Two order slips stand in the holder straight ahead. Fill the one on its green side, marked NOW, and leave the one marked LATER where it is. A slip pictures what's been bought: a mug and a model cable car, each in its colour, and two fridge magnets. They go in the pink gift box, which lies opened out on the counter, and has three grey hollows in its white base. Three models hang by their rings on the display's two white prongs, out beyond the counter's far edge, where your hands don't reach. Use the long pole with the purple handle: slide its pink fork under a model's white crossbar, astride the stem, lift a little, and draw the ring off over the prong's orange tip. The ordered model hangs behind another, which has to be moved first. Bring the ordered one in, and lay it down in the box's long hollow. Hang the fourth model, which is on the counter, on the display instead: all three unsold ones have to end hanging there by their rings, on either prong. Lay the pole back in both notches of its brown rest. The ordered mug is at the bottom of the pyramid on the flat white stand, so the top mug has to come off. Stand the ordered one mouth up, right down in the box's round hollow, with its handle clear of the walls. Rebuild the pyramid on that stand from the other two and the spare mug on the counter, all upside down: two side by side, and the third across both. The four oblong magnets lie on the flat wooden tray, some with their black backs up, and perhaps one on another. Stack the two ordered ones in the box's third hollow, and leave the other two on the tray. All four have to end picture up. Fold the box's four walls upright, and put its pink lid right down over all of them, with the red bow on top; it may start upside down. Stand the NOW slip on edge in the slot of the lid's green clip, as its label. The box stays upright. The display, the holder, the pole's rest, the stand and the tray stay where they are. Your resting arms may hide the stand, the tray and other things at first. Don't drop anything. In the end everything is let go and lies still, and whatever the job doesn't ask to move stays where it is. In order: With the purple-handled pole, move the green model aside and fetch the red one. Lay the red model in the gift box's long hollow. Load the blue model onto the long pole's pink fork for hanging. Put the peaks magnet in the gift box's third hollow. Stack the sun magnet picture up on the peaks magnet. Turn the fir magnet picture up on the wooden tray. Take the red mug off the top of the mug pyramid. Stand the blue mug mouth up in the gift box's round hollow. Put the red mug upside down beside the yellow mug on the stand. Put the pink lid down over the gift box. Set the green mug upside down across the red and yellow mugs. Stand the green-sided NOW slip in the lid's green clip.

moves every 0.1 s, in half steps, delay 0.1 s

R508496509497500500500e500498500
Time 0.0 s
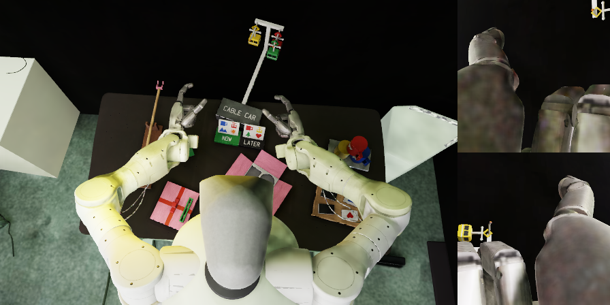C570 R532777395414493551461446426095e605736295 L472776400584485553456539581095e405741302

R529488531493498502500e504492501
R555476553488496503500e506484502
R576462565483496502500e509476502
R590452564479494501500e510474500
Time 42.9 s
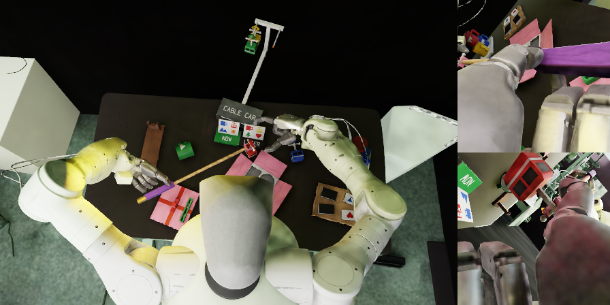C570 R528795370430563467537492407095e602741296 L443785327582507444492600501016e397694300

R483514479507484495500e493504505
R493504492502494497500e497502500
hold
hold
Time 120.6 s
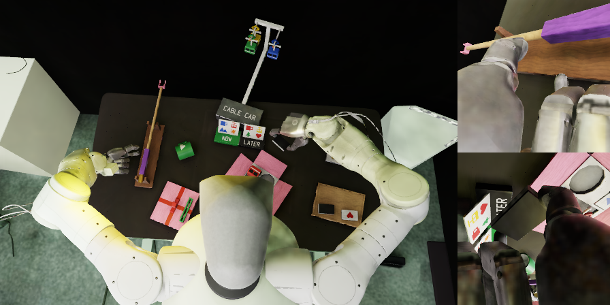C570 R546797372488599496567505426056e607714300 L407810365591522536480598493048e393715298

R378426506469514529490e469534524
R388422496467510532490e470536522
R397418488467506532490e471536518
R408414481465502531490e470534515
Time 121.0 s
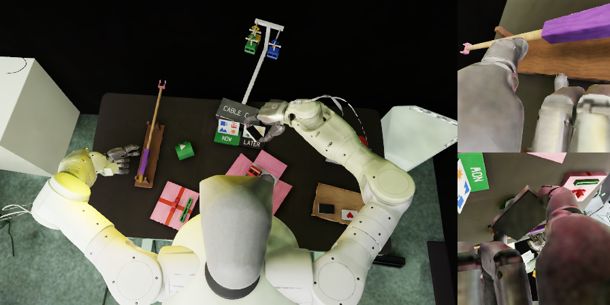C570 R520780372465590476559501419056e600721305 L407810365591522536480598493048e393715298

R420412475465500531490e473534512
R436414475468498531490e475532509
R450420476471496530490e479528507
R463428476473494527490e481526505
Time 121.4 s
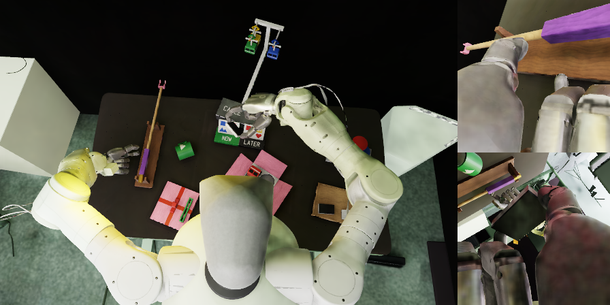C570 R504761367446571455560495420056e595728307 L407810365591522536480598493048e393715298

R473436479477492523490e482522504
R484448482484494518490e486518502
R490462487487496513490e492514501
R495480493492498507490e494508501
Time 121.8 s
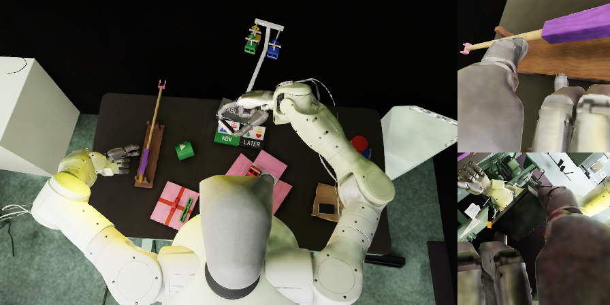C570 R499748363438554443564493424056e592732308 L407810365591522536480598493048e393715298

R498494499e497502500
hold
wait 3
L512468502504508495500e493486492
L537398501514528483500e481462475
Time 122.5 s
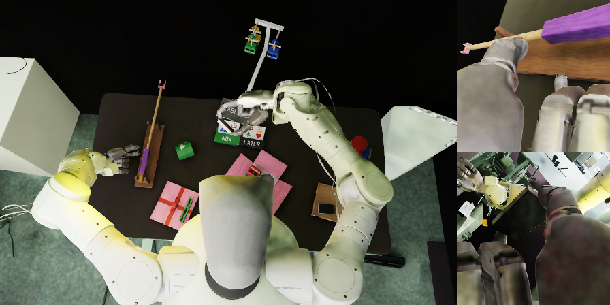C570 R499746363438552441565492424056e591733308 L407809365591521535480598494048e392714298

L553350494523544475500e473450460
L540378488519536479500e479464465
L513448493509516492500e490486484
L501492498
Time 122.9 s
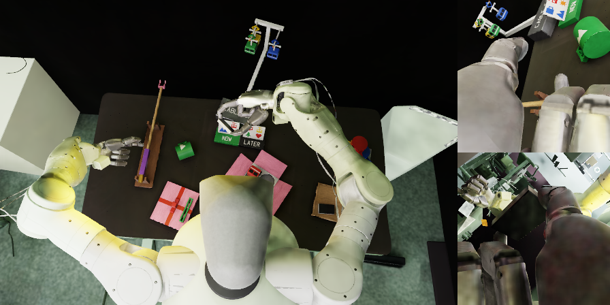C570 R499746363438552441565492424056e591733308 L414786363599505513494599509048e388707292

hold
hold
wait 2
L518490506501504498500e503498502
L562468521506514492500e510496513
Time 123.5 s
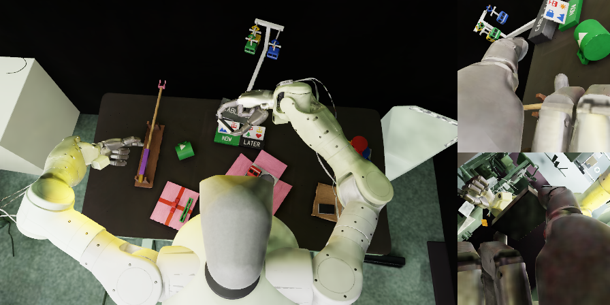C570 R499746363438552441565492424056e591733308 L415785363599504512495599510048e389707293

L619440533513526487500e520496526
L665414534518538481500e530496536
L692394525521546476500e536498544
L698384504521548473500e541500545
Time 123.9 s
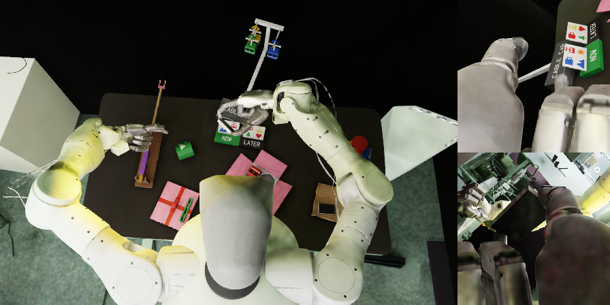C570 R499746363438552441565492424056e591733308 L442771370599492489510597520048e393706298

L686386484520546475500e542500541
L659396470517542478500e537502534
L620416468515534481500e530502526
L569450478509520489500e519502515
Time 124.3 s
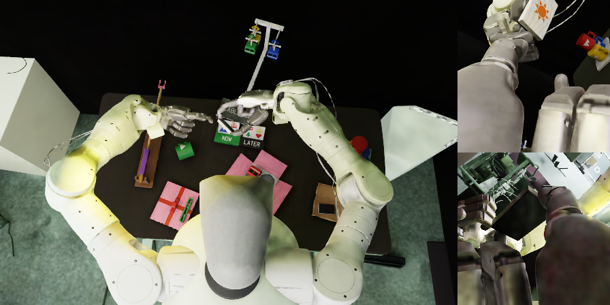C570 R499746363438552441565492424056e591733308 L477748368587479457535590527048e401706306

L525484491502506497500e506500505
L504498498
hold
hold
